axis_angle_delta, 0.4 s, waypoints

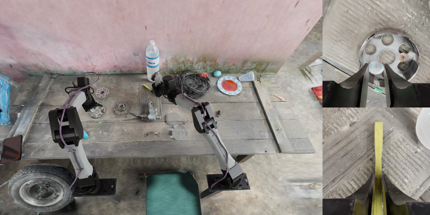R 600 40 21, 61 69 -40, 75 -67 -1, 10. L 444 420 54, 37 26 -90, 55 -83 -1, 22. Camera -160 27 977, 54 -3 -84, -4 -100 1

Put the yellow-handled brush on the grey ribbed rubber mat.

right position: 0.3 0.6 -0.2; rotation: 0.47 -0.85 -0.25 1.9; gripper: 0.0
left position: 0.0 0.0 0.5; rotation: 0.11 -0.96 -0.26 0.6; gripper: 0.0
